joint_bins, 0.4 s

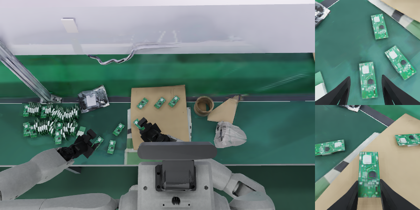R joints -9 -25 57 107 -31 -38 -18, 422 130 49, 55 55 -63, 71 -70 1, 31. L joints 29 91 -84 -117 54 2 -1, 344 373 65, 52 -40 -76, -66 -75 -6, 47. Camera 32 43 1345, 37 1 -93, 1 -100 0

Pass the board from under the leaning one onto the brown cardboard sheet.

133 127 126 129 126 133 118 50 124 129 123 127 138 121 112 136
